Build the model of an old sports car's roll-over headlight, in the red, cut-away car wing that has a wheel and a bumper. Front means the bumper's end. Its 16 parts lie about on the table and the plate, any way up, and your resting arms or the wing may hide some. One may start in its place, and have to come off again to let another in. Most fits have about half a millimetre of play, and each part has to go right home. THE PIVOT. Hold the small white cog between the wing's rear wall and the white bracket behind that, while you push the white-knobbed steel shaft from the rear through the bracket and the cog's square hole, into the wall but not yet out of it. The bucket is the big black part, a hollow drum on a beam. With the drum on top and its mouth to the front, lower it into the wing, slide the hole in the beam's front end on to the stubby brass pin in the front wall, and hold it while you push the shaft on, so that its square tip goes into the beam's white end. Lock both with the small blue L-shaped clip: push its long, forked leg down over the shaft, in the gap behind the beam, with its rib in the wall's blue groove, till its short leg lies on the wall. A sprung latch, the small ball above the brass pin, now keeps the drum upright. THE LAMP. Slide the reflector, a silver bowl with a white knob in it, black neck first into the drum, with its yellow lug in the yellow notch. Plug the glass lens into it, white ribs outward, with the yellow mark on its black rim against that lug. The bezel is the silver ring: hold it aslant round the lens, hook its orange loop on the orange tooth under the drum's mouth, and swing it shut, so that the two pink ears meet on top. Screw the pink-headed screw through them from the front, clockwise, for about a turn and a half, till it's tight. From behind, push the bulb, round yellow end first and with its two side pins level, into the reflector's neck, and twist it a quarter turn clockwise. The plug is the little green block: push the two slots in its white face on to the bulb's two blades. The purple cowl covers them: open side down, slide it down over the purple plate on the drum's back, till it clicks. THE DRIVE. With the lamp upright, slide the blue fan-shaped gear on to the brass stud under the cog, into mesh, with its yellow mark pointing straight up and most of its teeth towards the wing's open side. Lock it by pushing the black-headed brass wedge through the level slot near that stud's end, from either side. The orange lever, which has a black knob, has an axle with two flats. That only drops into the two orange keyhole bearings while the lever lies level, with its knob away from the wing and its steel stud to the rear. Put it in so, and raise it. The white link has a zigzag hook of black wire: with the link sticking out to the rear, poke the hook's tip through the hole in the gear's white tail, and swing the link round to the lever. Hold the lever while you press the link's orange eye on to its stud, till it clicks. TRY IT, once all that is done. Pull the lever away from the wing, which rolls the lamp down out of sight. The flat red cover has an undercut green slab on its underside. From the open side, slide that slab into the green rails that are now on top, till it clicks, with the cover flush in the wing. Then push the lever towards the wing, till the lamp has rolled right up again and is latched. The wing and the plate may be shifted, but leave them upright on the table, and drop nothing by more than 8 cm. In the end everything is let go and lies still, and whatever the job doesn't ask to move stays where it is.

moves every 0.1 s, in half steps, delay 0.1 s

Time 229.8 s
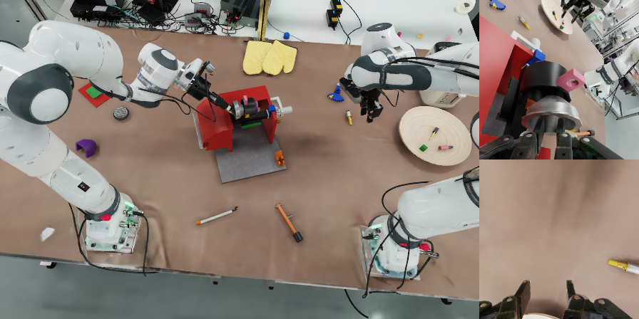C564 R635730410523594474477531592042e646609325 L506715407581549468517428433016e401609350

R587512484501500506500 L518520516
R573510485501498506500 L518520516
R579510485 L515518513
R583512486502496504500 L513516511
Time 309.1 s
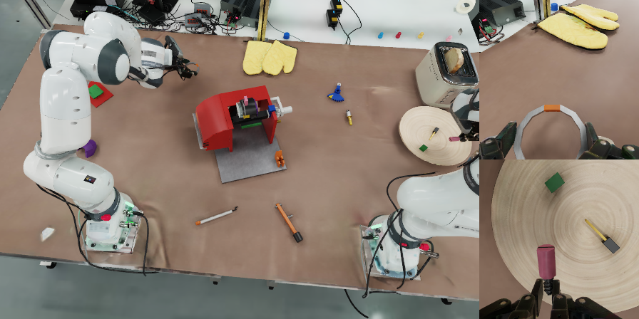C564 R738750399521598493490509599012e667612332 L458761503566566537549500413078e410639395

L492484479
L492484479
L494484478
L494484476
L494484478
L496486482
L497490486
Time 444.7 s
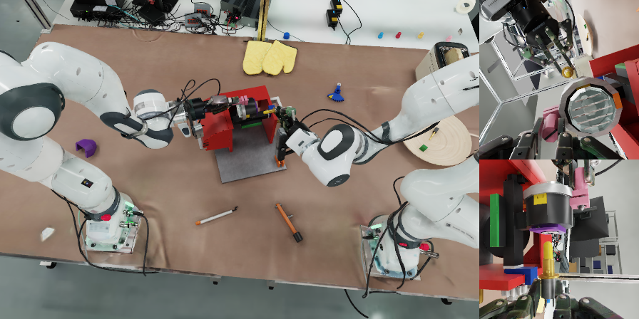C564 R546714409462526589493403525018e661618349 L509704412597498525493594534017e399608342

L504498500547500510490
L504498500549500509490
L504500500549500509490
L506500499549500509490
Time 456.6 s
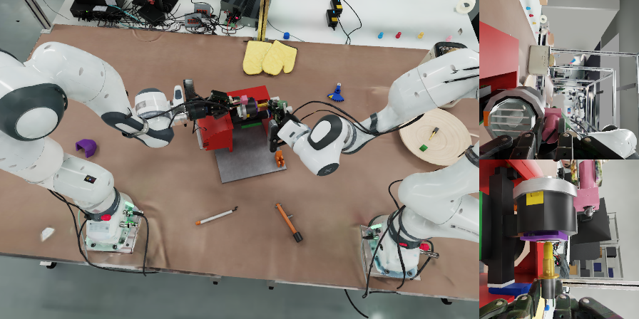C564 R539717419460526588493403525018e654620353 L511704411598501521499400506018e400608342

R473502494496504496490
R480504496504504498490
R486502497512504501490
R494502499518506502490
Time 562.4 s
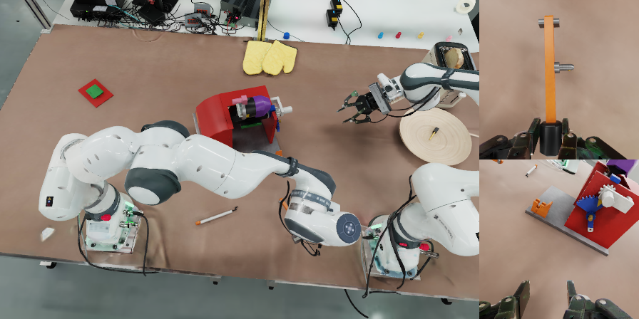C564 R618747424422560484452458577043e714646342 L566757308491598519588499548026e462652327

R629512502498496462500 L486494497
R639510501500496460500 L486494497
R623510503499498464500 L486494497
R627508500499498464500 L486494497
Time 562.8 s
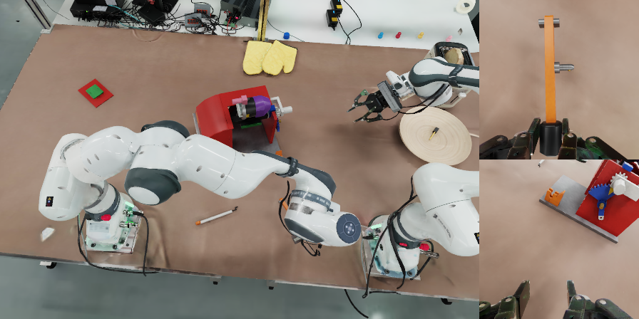C564 R628747424427566483447461576043e712642339 L566757308491598519588499548026e462652327

R633506500500498462500 L486494497
R643506501500496460500 L486494499
R627506500501498464500 L490494501
R630504498501496464500 L492496503
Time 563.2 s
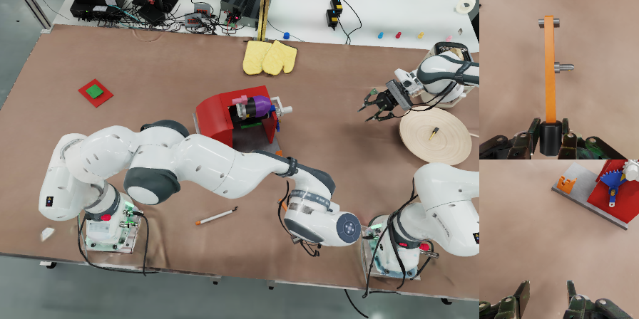C564 R639747425434573482443466575043e710638336 L565757308490598518588500548026e462652327

R636504497501496464500 L496498502
R648502496500494462500 L496500504
R630502498501496466500 L498500504
R634502498501496466500
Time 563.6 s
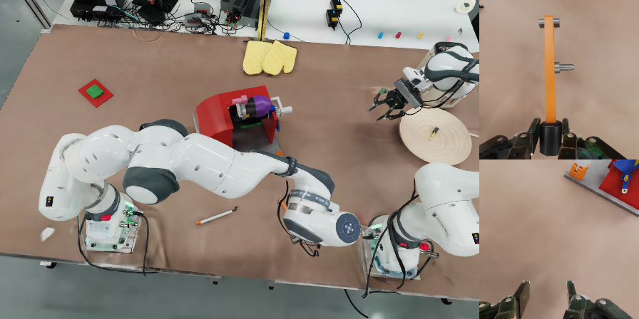C564 R652747425442579482438472574043e707634334 L564756307490598518588500547026e462651327

R640502497501494464500
R652500496500494462500
R634498496501494466500
R638496495501494466500
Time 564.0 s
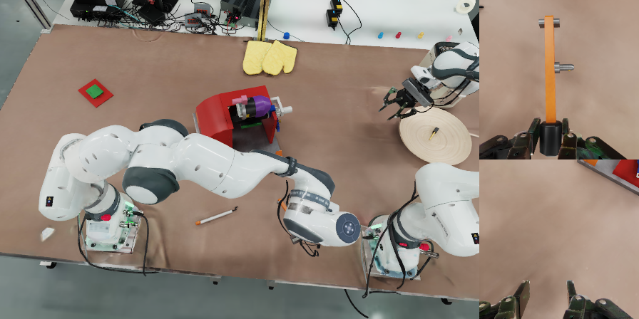C564 R664747426449584482435477572043e706632333 L564756308490598518588501547026e462651328

R642494493501494464500
R654494492500494462500
R634492492499494466500
R638488491499494466500
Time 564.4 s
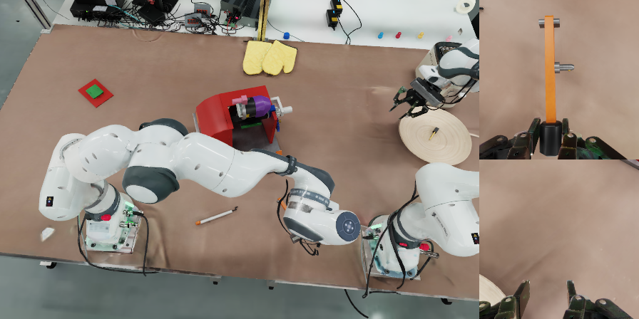C564 R674747426457588482432481571043e704630332 L564756308490598518588501547026e462651328

R642486491499494466500
R654486492500494462500
R634486492499496466500
R636484491499496466500
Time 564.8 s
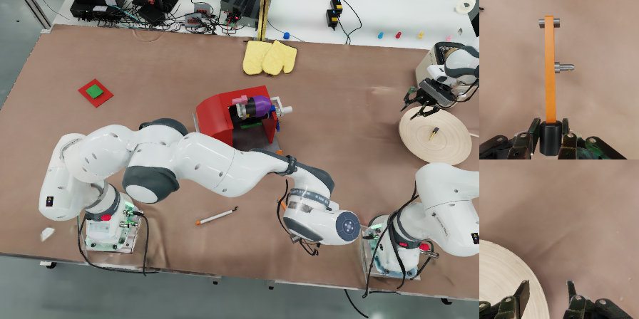C564 R688747427466592482429487569043e703629332 L564756308489598518588501547026e461651328

R640482491499494464500
R652480492498494462500
R632478490499494466500
R634476492499494466500
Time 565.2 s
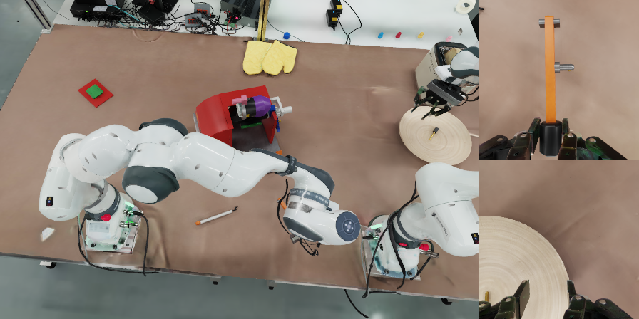C564 R698748427474595483427492568043e703629332 L564756308489598518588501547026e461651328

R632476492497494466500e484486499
R634476492497494466500e486488499
R626476490497496468500
R608476492497498472500
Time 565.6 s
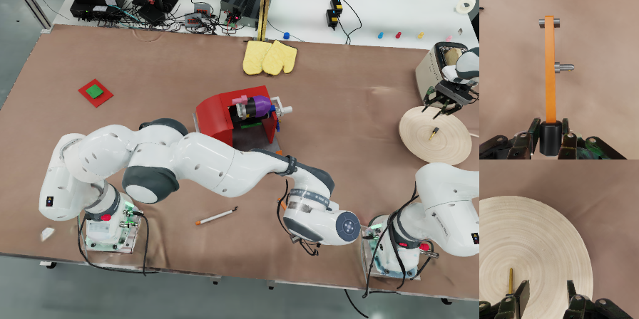C564 R711747427484597483425499566043e703629331 L564756308489598518588501547026e461651328

R598478491498498476500
R592478491498498476500
R590478492498498476500
R586478492496498478500
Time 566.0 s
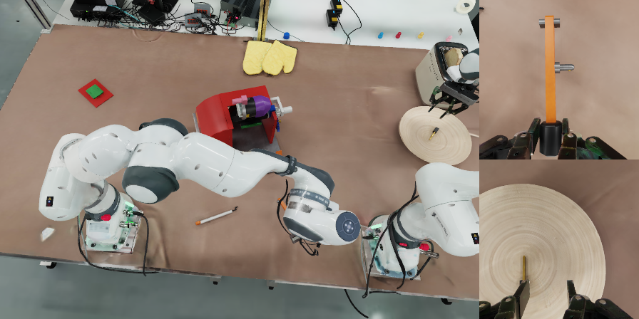C564 R716747427487598484425501566043e703629331 L564756308489598518588501547026e461651328

R582478492496498478500e492494501
R580478493496496478500
R578478493496498480500
R576480493498498480500
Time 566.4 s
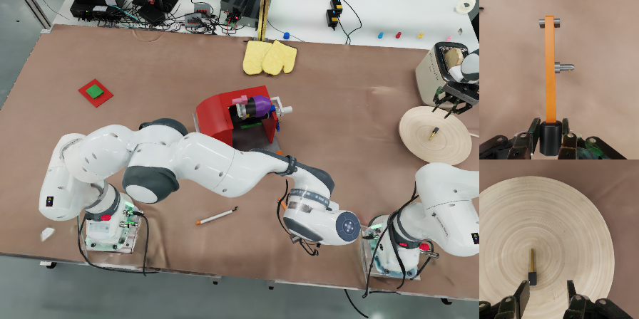C564 R720746427491598483424504565043e703629331 L564756308490598518588501547026e461651328

R570480492498500482500
R566482492497500484500
R561482490497500484500
R561482490497500486500
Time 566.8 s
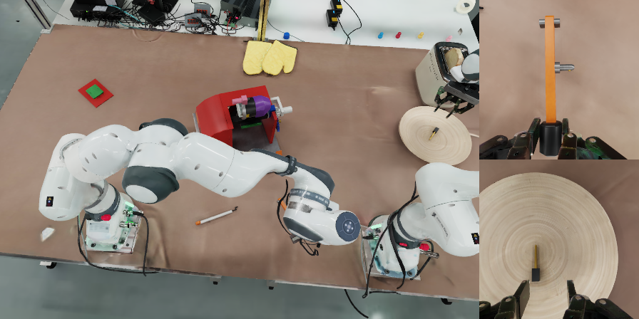C564 R721746427493598484424505564043e703629331 L564756308490598517588501547026e461651328

R559482490497500486500
R559482490497500486500
R557482491497500486500
R557482491497500486500
R557482491497500486500
R557482491497500486500
R557482491497500486500
R549484491497500488500
R534488495499500490500
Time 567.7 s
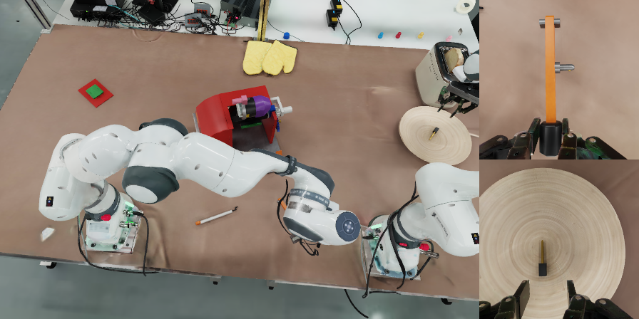C564 R727745426496598483424508565043e703629331 L564756308490598517588501547026e461651328

R518492496499500494500
R508494495
R506494495
R506494495
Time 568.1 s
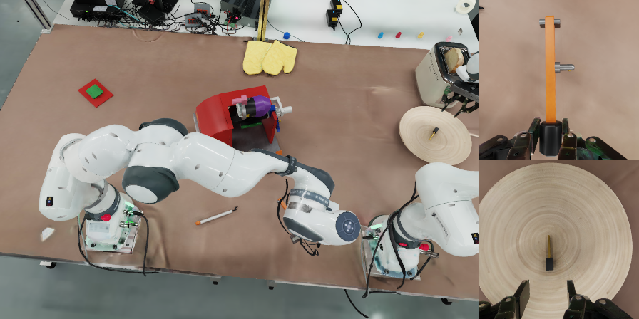C564 R728745426497598483424509565043e703629331 L564756308490598517588501547026e461651328

R506494495
R506494495
R504494496
R504496496
R502498496
hold
R498502496
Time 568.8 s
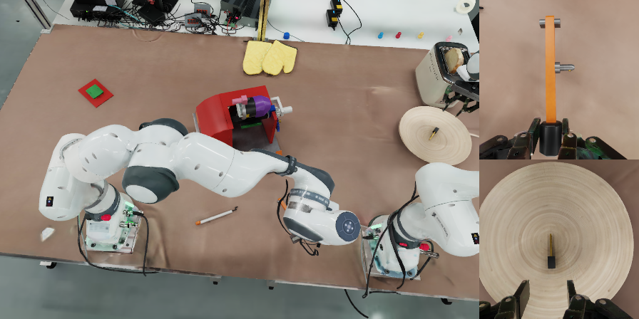C564 R729744426498599483424510565043e703629331 L564756308490598517588501547026e461651328

R498502496
R498502496
hold
hold
hold
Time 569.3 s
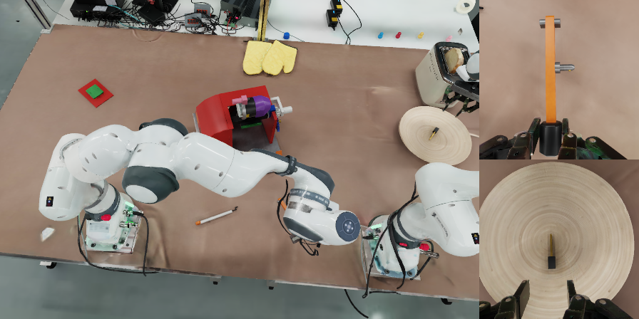C564 R729744426498598483424510565043e702628331 L564756308490598517588501547026e461651328

hold
hold
hold
hold
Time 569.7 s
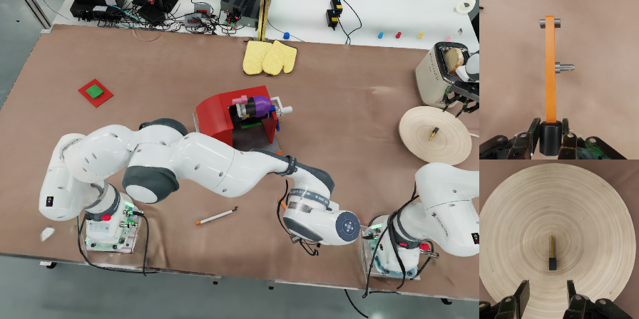C564 R729744426499598482424511564043e702628331 L564756308490598517588501547026e461651328

hold
R500518500502500502488 L498500520500504500490
R502534496502500504488 L496500539500508500490
R501558490503500506488 L494500569502514500490
R499576488505500508500 L491496593504518500490
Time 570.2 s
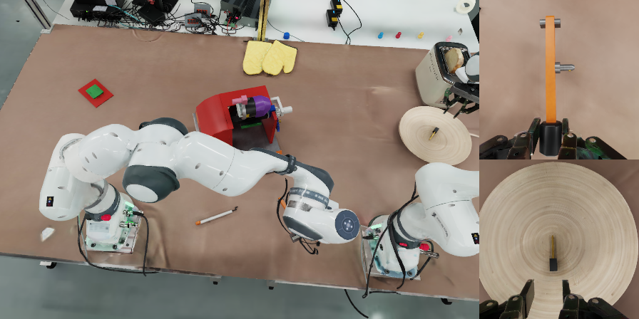C564 R729746425499598482424511564032e702628331 L564757310490598517589501546026e461650329

R495576492505500510500 L488492591504518500490
R492574499505500512500 L485486596506520499490
R490570505507500511500 L483486598508524501490
R491566509507500511500 L483486598510524501490
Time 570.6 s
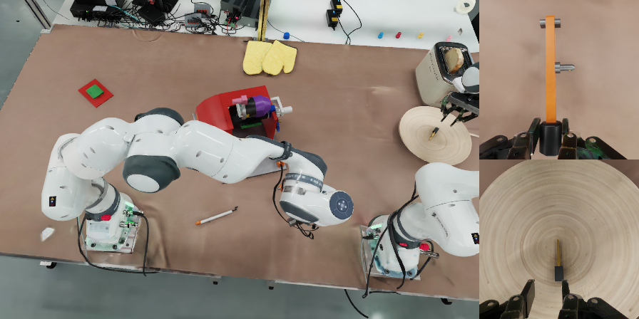C564 R730754421498598483424510564031e704630331 L564758322491598517591501541026e460648334

R489552511505500512500 L483488600510526501490
R489536513505500510500e542540494 L485490600510526501490
R490524517505500508500e535534493 L485492594508524501490
R490516519505502508500 L488492567508520501490
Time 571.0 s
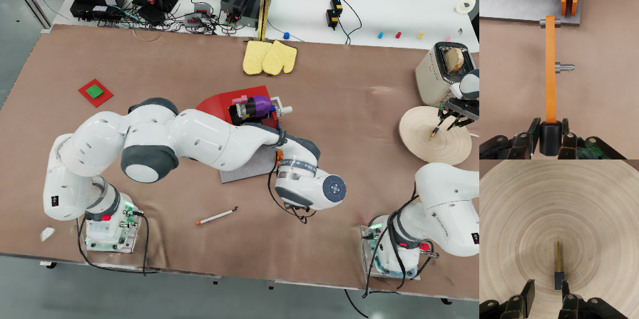C564 R730760419497599483423508564031e707632331 L563758336492598520595501531026e458645339

R490512519505504508500 L489496557508516501490
R490510519505504508500 L490498547508514501490
R490510519505504508500 L492500543506512499490
R490510519505504508500 L494500543506512499490
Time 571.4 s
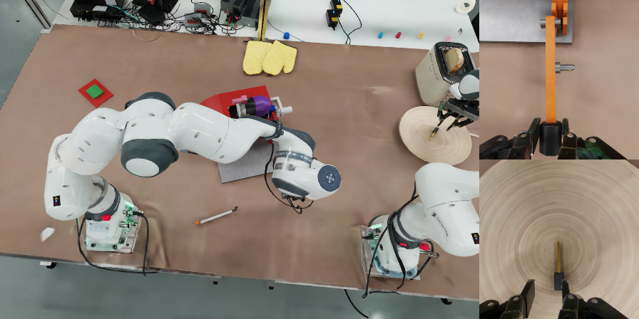C564 R730760420497599483423508563031e707633331 L562759344493597522596502526026e457644342

R490510519505504508500 L494498539506512499490
R492510519505504508500 L495492533506510499490
R492512517505504508500 L496494522506508499490
R493512513503506508500e531530491 L496498516506508499490
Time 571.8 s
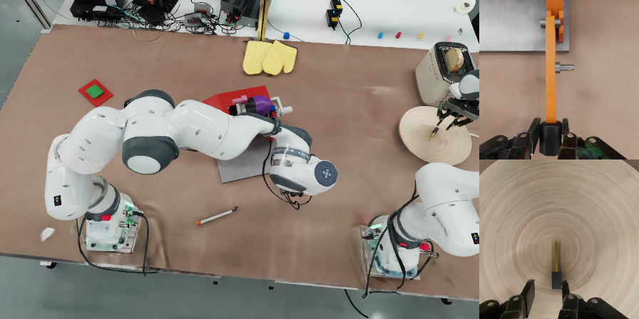C564 R730760421496599485423507563031e708633330 L561761349493597522597501524026e457644343

R495512511503504506500e527528491 L495502514506508499490
R495510509501504506500 L496506516506508501490
R493508507501504506500 L497506516506506501490
R493508507498504504500 L501502514506506499490
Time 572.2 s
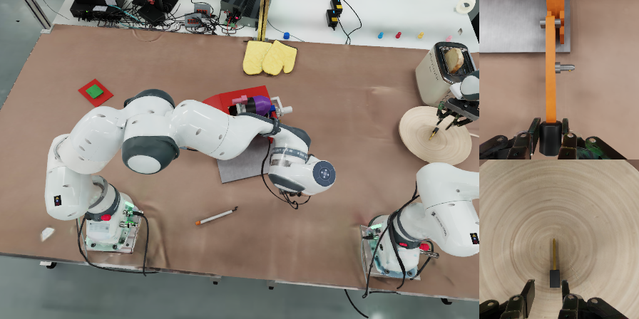C564 R730761421495599486423505563031e710635329 L560762349493597522597502524026e457644343

R492506505 L503498512506506499490
R492506505 L505498512506506499490
R494506505498504504500 L505498512506506499490
R494508505498504504500 L505496512506506499490
R494508503498504504500 L505496510504506500490
R494508503498504504500 L505496510504506500490
R494508503498504504500 L505496510504506500490
R494508503498504504500 L505496510504506500490
R492508503498504504500 L505496510504506500490
R494506503 L505498510504506500490
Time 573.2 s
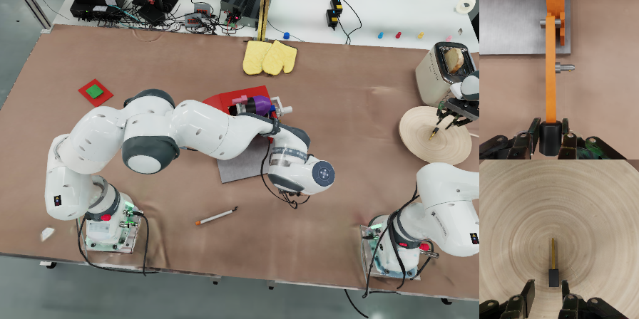C564 R729761421494599486423505564031e710635329 L560763350493597523597501523026e457644343

R496504502 L503498508
R498502502 L502498504
hold
hold
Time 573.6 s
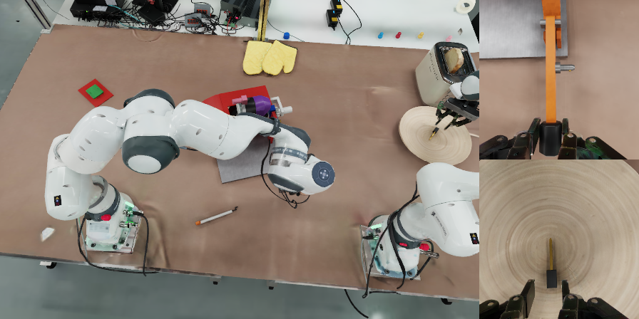C564 R729762422493599486424504564031e711636329 L560763350494597524598501521026e457644343

hold
hold
R496506500 L502502504502498500490
R498510500 L502504504
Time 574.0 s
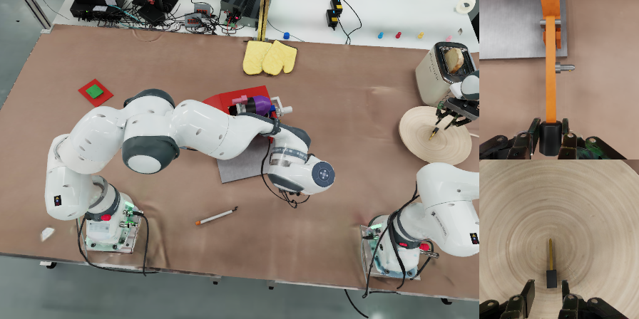C564 R729762422493599486424504565031e711636329 L560762351494597524598501521026e457644343

R498518498 L502506504
R498522498 L502508502
R498528496 L502510500
R498528496 L502512500
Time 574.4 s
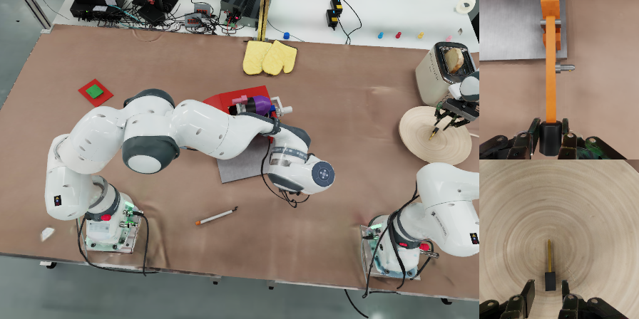C564 R728764421493599486424504565031e713638329 L560762351494597524598501521026e457644343

R500528498 L502514500
R500526500 L502516500
R498526502 L504518498
R498520504 L504520498
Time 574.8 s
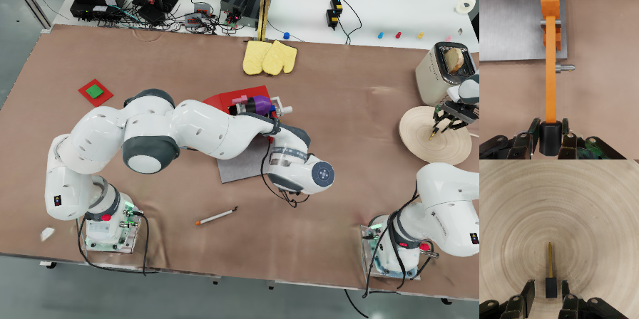C564 R728766420492599485424504565031e714639329 L560763351494597525598501521026e457644344

R498514504 L504522498
R499510506 L504520498
R501508506 L504518498
R501508506 L504516498
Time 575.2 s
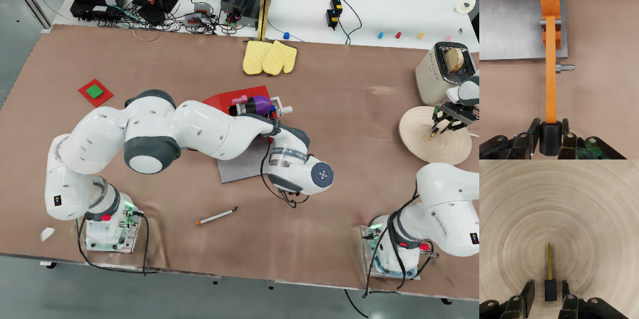C564 R728768420491598485424503565031e715640329 L560764351493597524598501521026e457644344

R501508506 L506514497
R501508506 L506510497
R500506502 L506508499
L506508499
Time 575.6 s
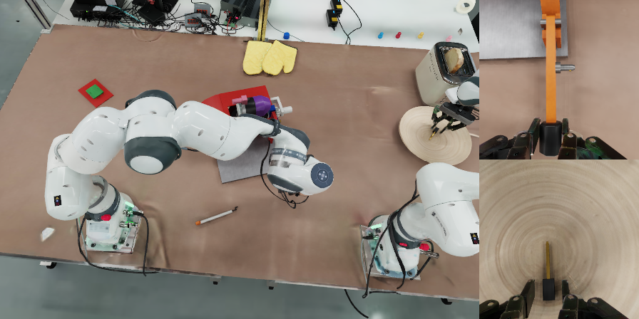C564 R728769421492599486424503565031e714640330 L560765351493597524598502521026e458645344

R502498498 L506508499
R504494496 L506508499
R504494496 L506508499
R504494496 L504506500
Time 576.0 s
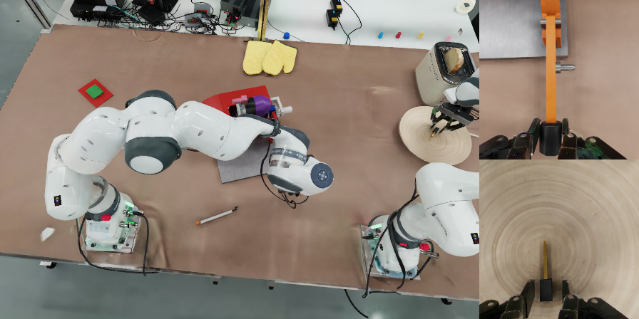C564 R728769422492599486424503565031e714641330 L560765351494597525598501521026e458645344

R504494496 L504506500
R504494496 L504502502
R504494496 L504498502
R504494496 L504494502
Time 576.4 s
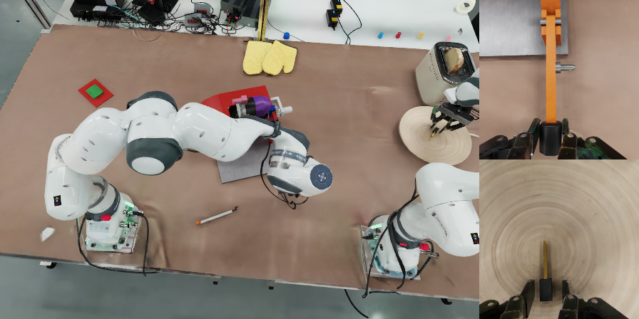C564 R728769422492599486424503565031e714640330 L560767351494597524598501522026e458646343

R503494494 L504492500
R503494494 L502492500
R503494494 L502492500
R503496494 L502492500
R501496494 L502492500
R502496496 L502492500
R500496496 L502492500
R500498496 L502494500
R500498496 L502494500
R500498496 L500494500
R500498496 L500494500
R500498496 L500494500
R500498496 L500494500
R498498496 L500494500
R498498496 L500494500
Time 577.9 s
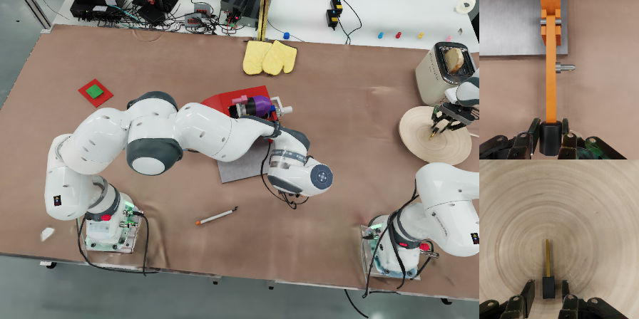C564 R729769421493599486424504565031e714640330 L561767351494597525597501522026e458646343

R496500496 L500494500
R496500496 L500496500
R496500498
hold
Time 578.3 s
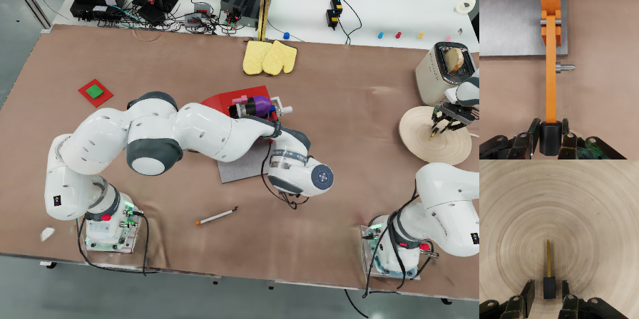C564 R729768421493599486424504565031e714640330 L561766351493597525597501522026e458646343

hold
R498500498500500500468 L500502500
R498500498500500500468 L500506500498502498490
R498500498500500500468 L500510500
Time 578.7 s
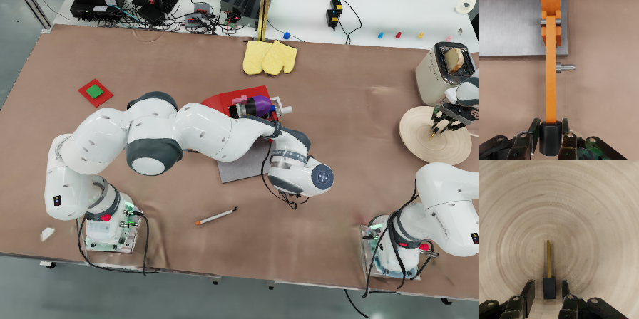C564 R729768421493599486424504565016e714640330 L561766351493597525597501522026e458646343

R498500498500500500483 L500512500
R498486500500500502486 L500516500
R498470500500500502486 L500518500
R498452500500500502486 L500520500
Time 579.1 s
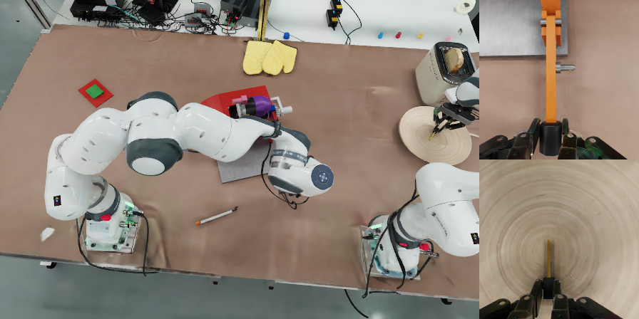C564 R729768421494599486424504565014e713639330 L561766351493597525597501522026e458646343

R494442501 L500520500
R492438497 L500520500
R491446491 L500520500
R491456489499498506490 L500520500
